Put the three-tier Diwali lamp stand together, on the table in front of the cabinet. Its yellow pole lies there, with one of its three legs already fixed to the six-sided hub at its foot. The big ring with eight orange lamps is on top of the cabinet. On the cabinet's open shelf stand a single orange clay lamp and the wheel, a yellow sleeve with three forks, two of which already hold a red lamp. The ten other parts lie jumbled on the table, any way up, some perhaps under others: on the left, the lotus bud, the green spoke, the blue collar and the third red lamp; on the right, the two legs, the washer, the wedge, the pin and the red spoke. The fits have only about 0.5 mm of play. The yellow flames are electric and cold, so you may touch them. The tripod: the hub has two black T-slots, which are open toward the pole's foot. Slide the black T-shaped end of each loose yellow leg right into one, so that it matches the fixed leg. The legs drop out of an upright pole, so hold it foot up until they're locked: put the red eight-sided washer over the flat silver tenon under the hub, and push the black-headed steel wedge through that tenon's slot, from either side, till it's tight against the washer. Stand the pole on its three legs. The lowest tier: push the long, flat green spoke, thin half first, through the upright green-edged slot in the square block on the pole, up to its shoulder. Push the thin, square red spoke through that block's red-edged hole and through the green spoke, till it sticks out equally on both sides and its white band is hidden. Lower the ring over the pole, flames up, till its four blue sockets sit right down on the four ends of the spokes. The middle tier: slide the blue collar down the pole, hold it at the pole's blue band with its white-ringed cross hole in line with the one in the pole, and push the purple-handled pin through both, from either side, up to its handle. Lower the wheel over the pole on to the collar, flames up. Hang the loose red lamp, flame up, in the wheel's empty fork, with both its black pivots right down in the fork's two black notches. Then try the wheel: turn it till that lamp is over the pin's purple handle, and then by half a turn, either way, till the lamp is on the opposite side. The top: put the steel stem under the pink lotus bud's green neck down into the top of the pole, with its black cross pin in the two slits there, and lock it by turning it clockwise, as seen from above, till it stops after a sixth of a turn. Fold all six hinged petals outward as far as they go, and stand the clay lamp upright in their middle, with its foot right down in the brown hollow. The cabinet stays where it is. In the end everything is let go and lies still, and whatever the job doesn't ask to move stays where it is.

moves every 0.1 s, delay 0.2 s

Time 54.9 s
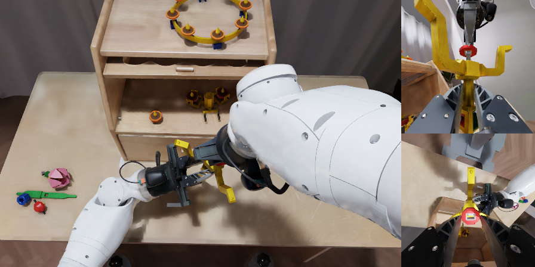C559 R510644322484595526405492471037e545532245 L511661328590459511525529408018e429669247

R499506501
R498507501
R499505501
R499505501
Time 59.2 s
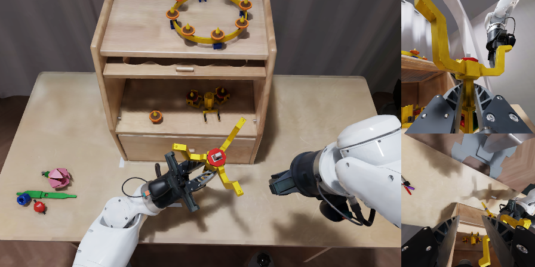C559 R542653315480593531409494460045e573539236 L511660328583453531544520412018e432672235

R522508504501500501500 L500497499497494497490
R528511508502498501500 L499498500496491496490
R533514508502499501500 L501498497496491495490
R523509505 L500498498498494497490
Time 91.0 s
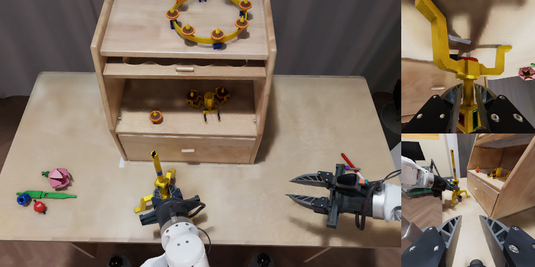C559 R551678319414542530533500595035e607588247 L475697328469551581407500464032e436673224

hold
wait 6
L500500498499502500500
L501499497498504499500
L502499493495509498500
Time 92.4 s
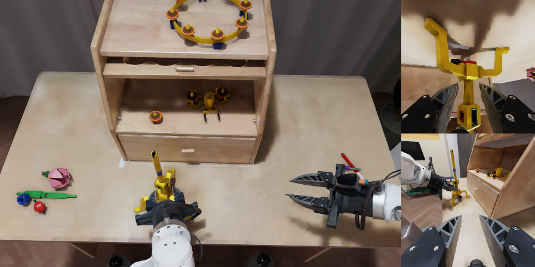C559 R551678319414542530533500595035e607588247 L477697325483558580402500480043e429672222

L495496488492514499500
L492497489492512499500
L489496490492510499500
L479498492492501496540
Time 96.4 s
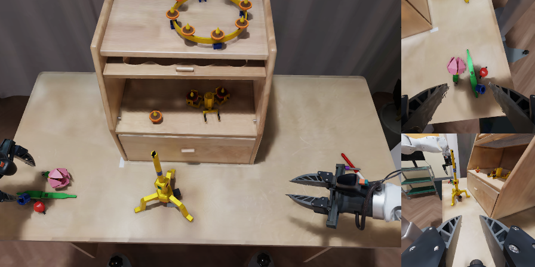C559 R551678319414542530533500595035e607588247 L384695330525597505478510403087e379631248

L484501504496493497500
L488502503496495498500
L491502502497496498500
L494501501498497499500
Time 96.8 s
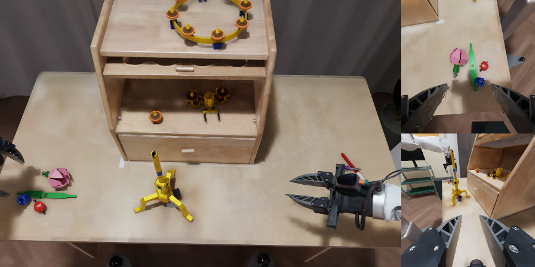C559 R551678319414542530533500595035e607588247 L377695332529596502488505401087e379626255

L494501501498498499500
L495500502498498498500
L493501502497497499500
L493501502497497499500
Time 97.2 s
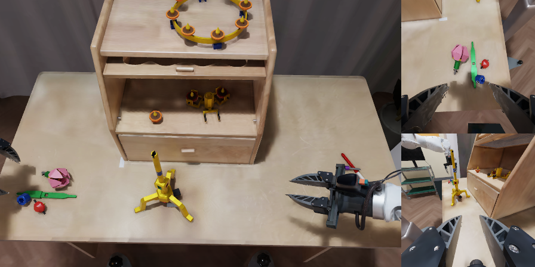C559 R551678319414542530533500595035e607588247 L375695333531595500492503400087e380623259

L496501501
L497501499
hold
hold
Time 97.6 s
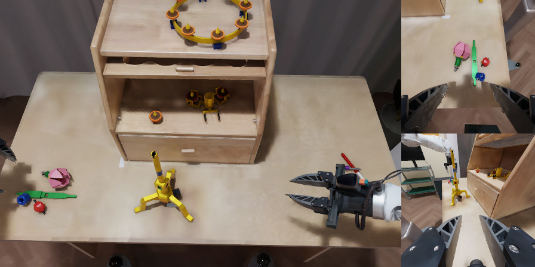C559 R551678319414542530533500595035e607588247 L372695334532595499496500400087e381621262

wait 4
L500501498501497499478
L500502497501494498478
L499503494502489498489
L501504493504485496500
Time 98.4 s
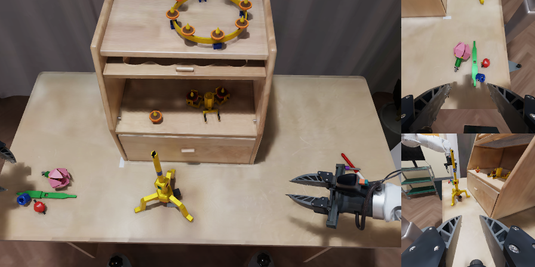C559 R551678319414542530533500595035e607588247 L373695333534594500499501400072e380621260

L500505490503484496500
L501505490503484496500e486489472
L502505491503484495500e487486472
L499508487502484496500
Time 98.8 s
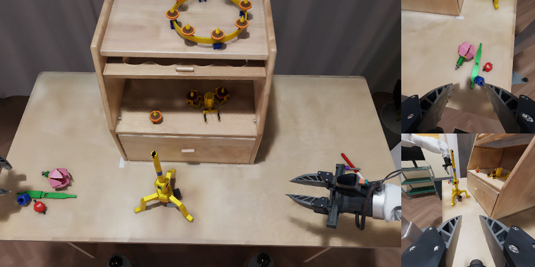C559 R551678319414542530533500595035e607588247 L373696331538592514522505403066e375620250

L501507488503484496500
L501506488503484496500
L502506489502484496500
L502506488502485496500
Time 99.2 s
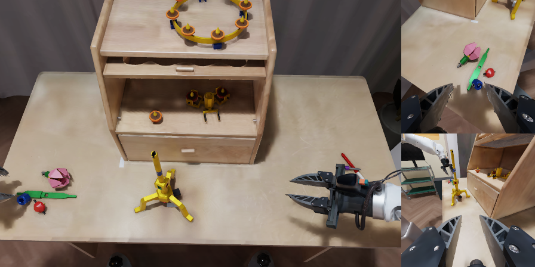C559 R551678319414542530533500595035e607588247 L373698328539587529547508412066e371614239

L502507487503485496500
L502507487502484495500
L502508487502484495500
L501507488502484496500
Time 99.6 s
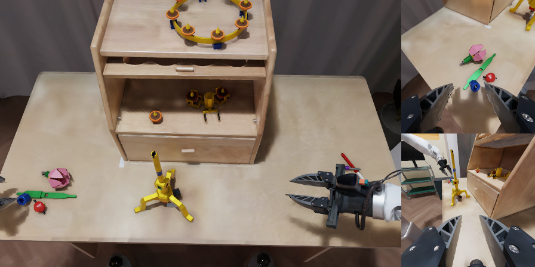C559 R551678319414542530533500595035e607588247 L373700325537583543568508427066e369607231

L503507487502484496500
L503507488503484495500
L503508487502485495500
L502507488501486496500
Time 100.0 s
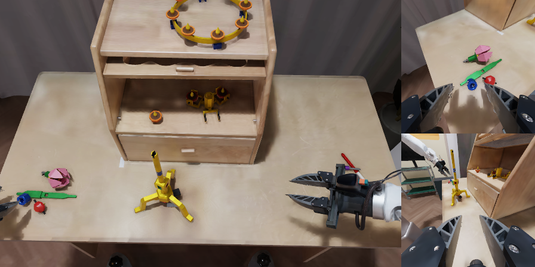C559 R551678319414542530533500595035e607588247 L374702321530577556585506447066e368600227

L503504491501491497500
L503504492501492498500
L501504493502489497500
L503505492501490497500
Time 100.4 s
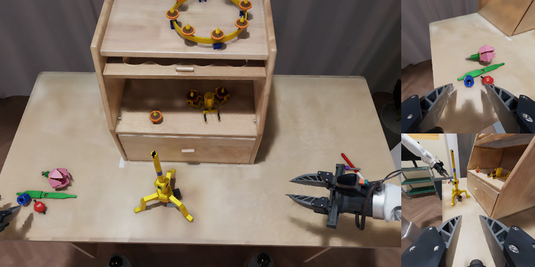C559 R551678319414542530533500595035e607588247 L374704318523574563593502464066e368597225

L502504492501492498500
L502502494501494498500
L501503495500497499500
L500501498
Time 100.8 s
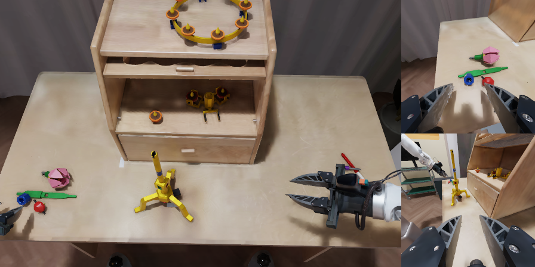C559 R551678319414542530533500595035e607588247 L374705316517571568597500477066e369595224

hold
hold
hold
L500503501500500500474
L501506504500500500474
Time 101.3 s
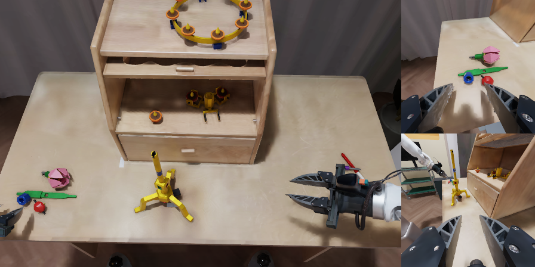C559 R551678319414542530533500595035e607588247 L375705315516571569598499478066e369596224

L502511510500500500487
L502513513
L501508510501500501500
L499506509
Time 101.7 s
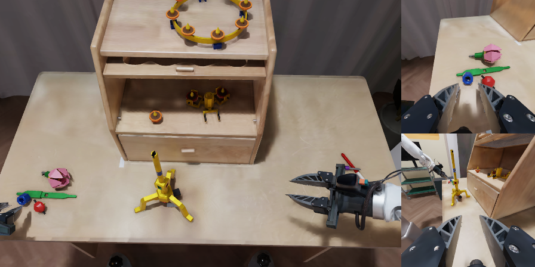C559 R551678319414542530533500595035e607588247 L376709317516571568598498479041e368599225

L500507510
L501506509
L499503506
L499502506
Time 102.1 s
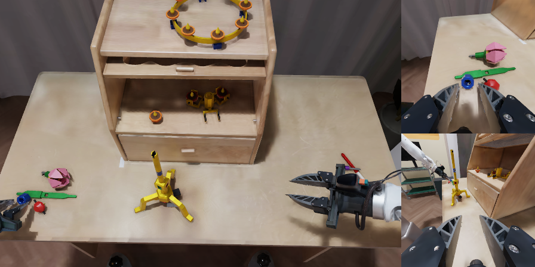C559 R551678319414542530533500595035e607588247 L376712321516571569598499479041e368603227

L500503506
L501504507
L500503506
L500502505
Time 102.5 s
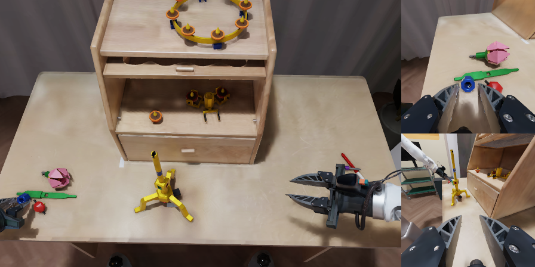C559 R551678319414542530533500595035e607588247 L376714322516571569598499479041e369606228

L500502505
L500501504
L499499503
L499499502
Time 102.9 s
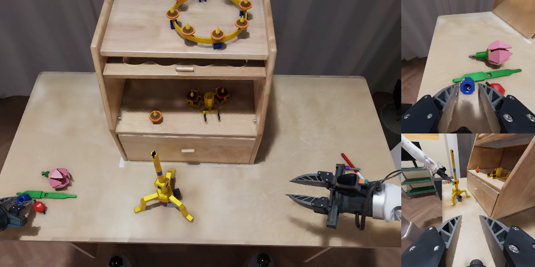C559 R551678319414542530533500595035e607588247 L377715324516571569598499479041e369608229

L499499502
hold
hold
L500500500501500500460
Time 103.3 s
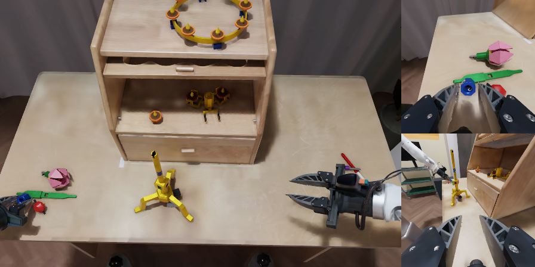C559 R551678319414542530533500595035e607588247 L377715324515571569598499479041e369608229

L500500500501500500460
L500501499500500500474
L500501499500500500474
L500501499500500500474
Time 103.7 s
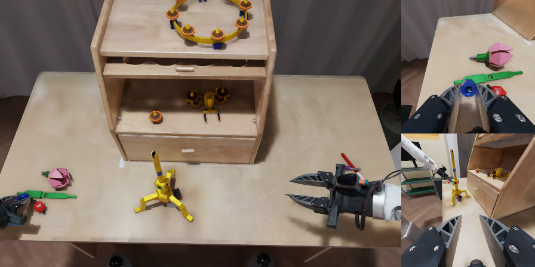C559 R551678319414542530533500595035e607588247 L377715325515570570598500479027e369608229

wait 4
L500497499
L500492499
L501484501499502501490
L503478504499503501490
L507477509497507503490
L512481510495511506490
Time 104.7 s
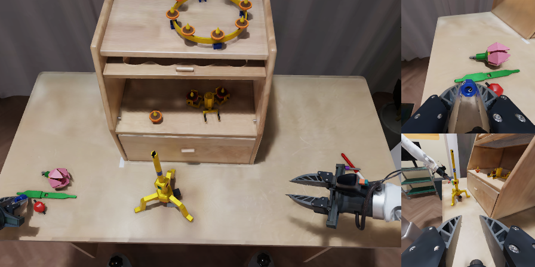C559 R551678319414542530533500595035e607588247 L376712323516572568597500477027e368605228

L516481513495513507490
L519483512493514507490
L526484511493514507490
L530483509494515507490
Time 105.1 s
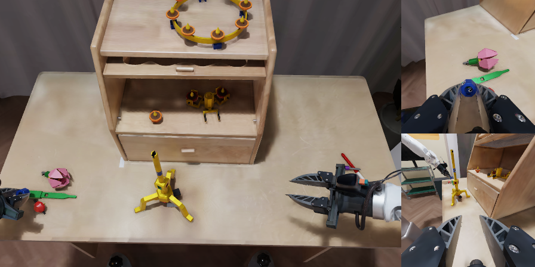C559 R551678319414542530533500595035e607588247 L381706326519580557592506461027e368603228

L535485506494515506490
L537486504494513506490
L527490503496509504490
L527491502496509504490
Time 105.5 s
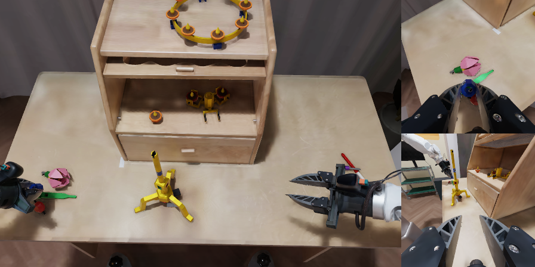C559 R551678319414542530533500595035e607588247 L392702327519588542581510442027e369607231

L531493498494511506490
L531492501497509503490
L529495498496509504490
L532498494493512506490
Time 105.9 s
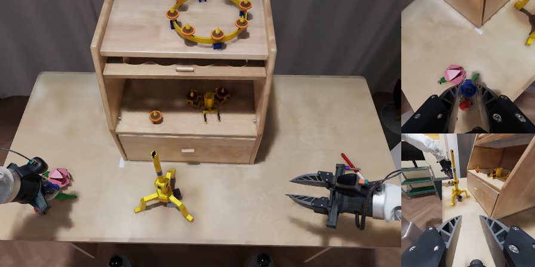C559 R551678319414542530533500595035e607588247 L404700326518593532571511430027e370611236

L528497497496510503490
L522501495496510504490
L524506490493513507490
L527509487492514507490
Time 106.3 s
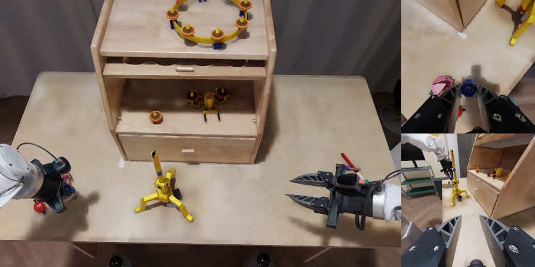C559 R551678319414542530533500595035e607588247 L414700324514596522559510420027e372616242

L520512487492514507490
L513515487492513506490
L507514489493511506490
L503510493496508504490
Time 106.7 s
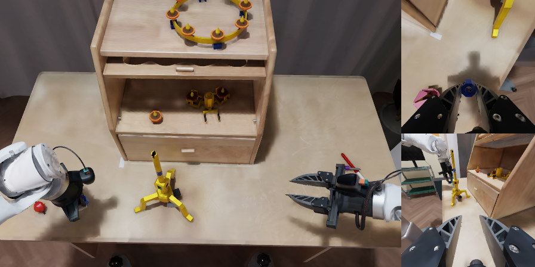C559 R551678319414542530533500595035e607588247 L423705318507599508540505409027e375620250

L503508497498504502490
L500508499498502501490
L501507499499502501490
L500506500
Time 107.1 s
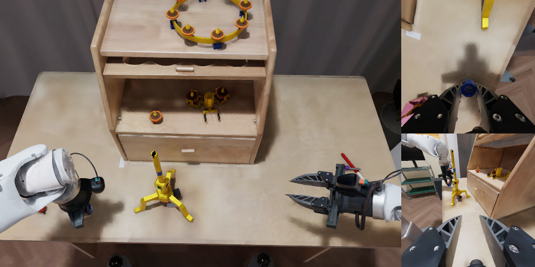C559 R551678319414542530533500595035e607588247 L424710315502600501531501405027e378621255

L501506500499501500490
L500506500
L500506500
L500505500
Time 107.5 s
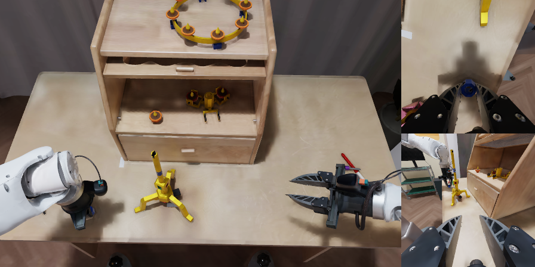C559 R551678319414542530533500595035e607588247 L424713315501600500529500404027e379623256

hold
hold
hold
hold
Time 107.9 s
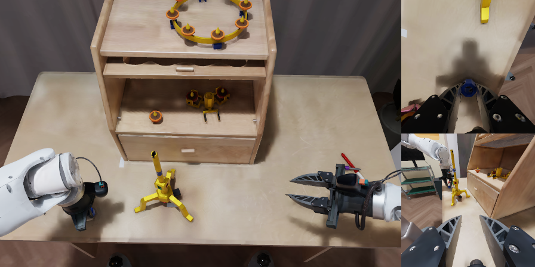C559 R551678319414542530533500595035e607588247 L424715315501600500529500404027e379623256

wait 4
L500501501
L500503501
L500504501
L500504500501500501490
L500503500
L501502499
hold
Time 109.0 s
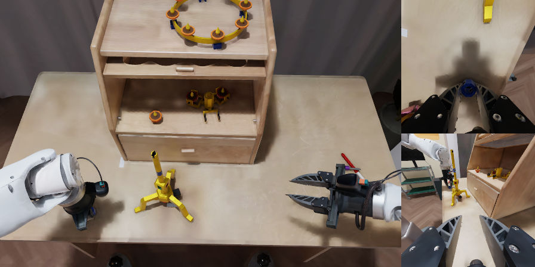C559 R551678319414542530533500595035e607588247 L424716315500600501529501404027e379624256

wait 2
L500500499500500500514
L500500499500500500510
L500500499500500500507
hold
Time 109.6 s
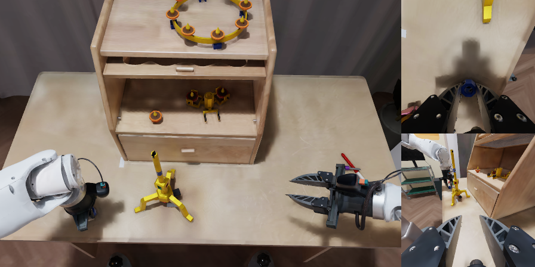C559 R551678319414542530533500595035e607588247 L424716315500600501529501404032e379624256

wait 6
R491502501 L500495500
R481504501501501501500 L500490500
R471506500501501503500 L500484502
R465507499501501504500 L499481502
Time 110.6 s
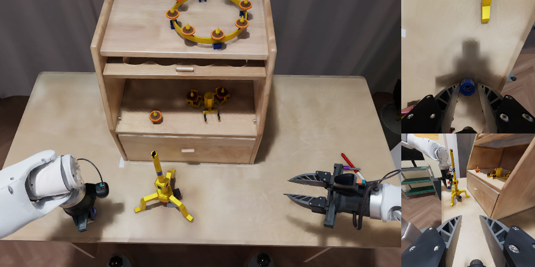C559 R549678320414542531533499594035e606588248 L424715315500600501529501404036e379623256

R463508499501500504500 L499480502
R477505498 L499488502
R477506498500500503500e499510506 L491492504500503498509
R469507501501501503500e498512510 L483492505500504496509
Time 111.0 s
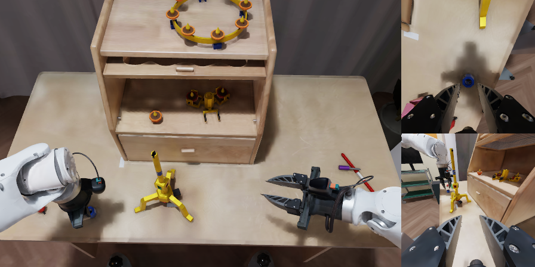C559 R537681320413537533535499594035e605590253 L424709315500600501529501404036e377620255

R463508499501501504500 L477491508501503496505
R475505498 L486494505501502498500
R475506497500500503500 L480497507501503497500
R469507500501501504500 L472498509501506494500
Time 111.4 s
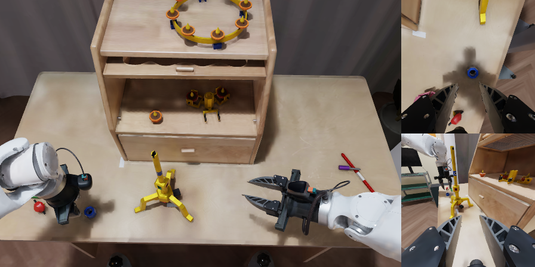C559 R526684320412533535537499593035e604594258 L418706317505600501524500403045e375617252

R463509497501500504500e492517517 L462499511501505494500
R475507497e497515507 L475500507500503496500
R475505499500500503500 L474500506500503496500
R469506501501501503500 L471499508501506494500
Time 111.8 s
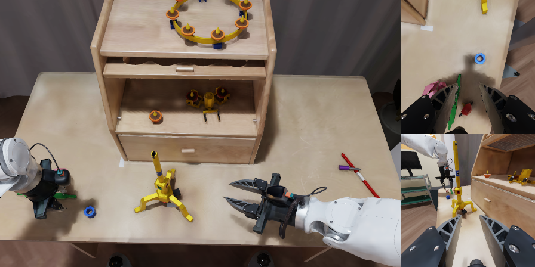C559 R514686320411528536538499593035e600599264 L407705320513599502516500401045e373615249

R464508499501500504500 L462499510501505494500
R475506498500500503500e494518507 L475500507500503496500
R478507499501500502500e496519503 L476500507501503497500
R477505501501501503500 L478499508501505495500
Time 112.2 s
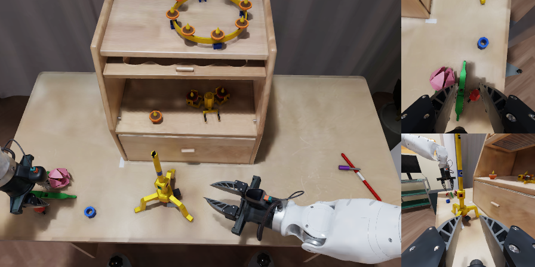C559 R502689321411524538539500592035e596604271 L396705323521598502508501400045e373615248

R475505499501500503500 L474499508501503496500
R480505500 L481499507501503497500
R484504500500501502500e496514502 L484499505500502497500
R490502500e500512497 L490499504
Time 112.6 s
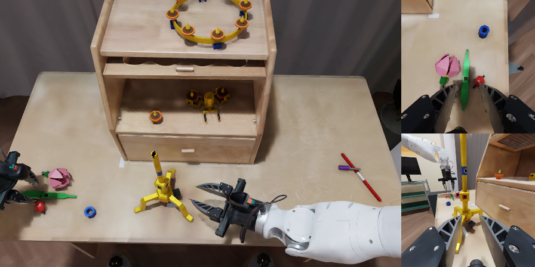C559 R493691321410520539540499592035e593610274 L387705326527596502501502400045e374616250

R493502501 L491499504501501499500
R493502502 L493498504501502498500
R492502500501500501500 L493499503
R493502500 L493499503500501499500
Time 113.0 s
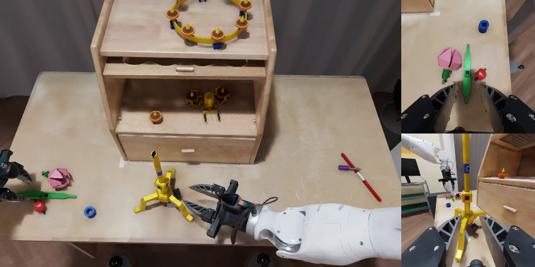C559 R489692321410519540540500591035e592614274 L382705327530595502499502400045e375617252

R493502500e499509498 L493499503500502498500
R492502501e500510497 L493498504
R496501501 L495499502
L499499502
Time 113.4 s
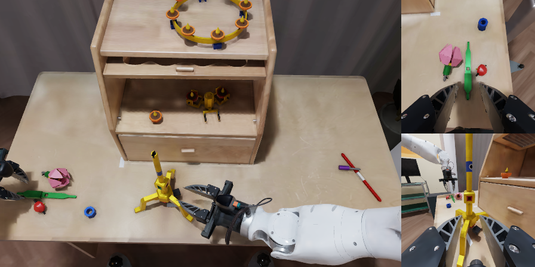C559 R486693321410518540540500591035e591616275 L380705328532595501497502400045e376617254

hold
hold
hold
hold
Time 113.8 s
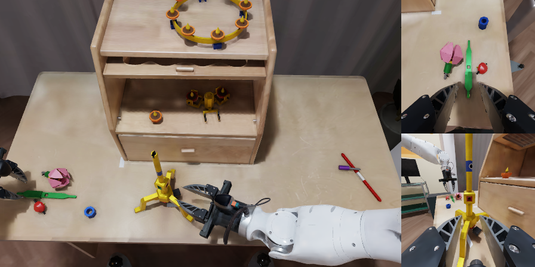C559 R485693321410518540541500591035e591617275 L379705328532595501497503400045e376618255

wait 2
L501503500500501500488
L502507500500501500488
L504514500500500500494
L505519498
L504514498
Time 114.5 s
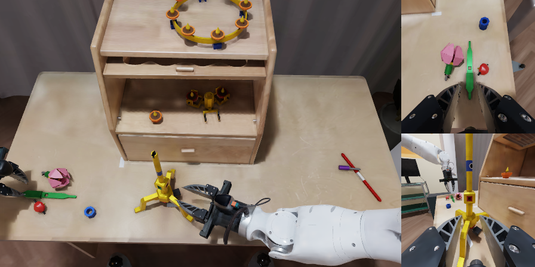C559 R485693321410518540541500591035e591617275 L380706329533595502496503400034e377618255

L502512498
L502512499499500500500
L503512498
L501508498
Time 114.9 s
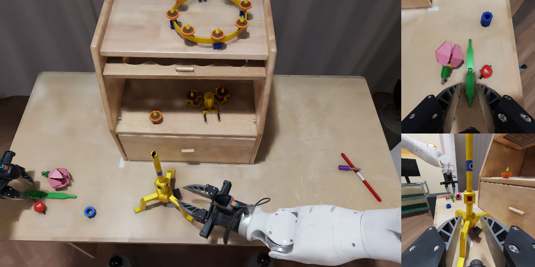C559 R485693321410518540540500591035e591617275 L382711329533594502496503400033e378620256

L500507498
L501508499
L502509499
L500507498
